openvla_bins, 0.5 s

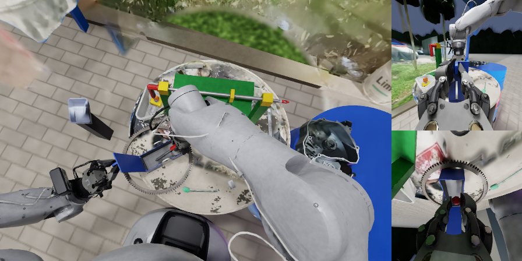R -62 51 732, -21 38 90, 48 84 -24, 19. L -223 96 621, 77 -54 -35, 47 84 -25, 6. Camera 805, 0 -28 -96

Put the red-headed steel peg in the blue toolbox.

127 132 141 127 127 129 0 128 128 128 128 128 128 0
